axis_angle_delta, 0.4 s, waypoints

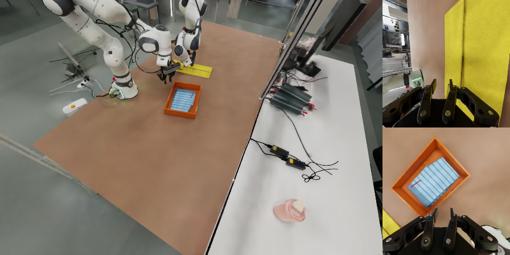R 322 -413 171, 0 1 -100, -40 -92 -1, 39. L 237 55 70, -15 74 -66, 13 -64 -75, 40. Camera 873 -1142 877, -24 53 -81, 88 48 5

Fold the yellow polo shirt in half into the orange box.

right position: -0.1 0.2 0.0; rotation: -0.06 0.52 -0.85 0.2; gripper: 4.0
left position: 0.0 -0.1 0.4; rotation: -0.96 -0.22 0.15 0.8
